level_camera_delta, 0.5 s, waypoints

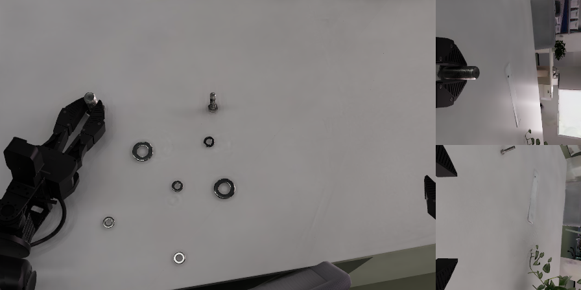R 348 877 285, -36 56 74, 90 0 44, 108. L -221 998 421, 33 29 90, 94 0 -34, 19. Camera 1033, 0 94 33, 100 0 0

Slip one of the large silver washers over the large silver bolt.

R448517500487490489487 L531487484501510500481
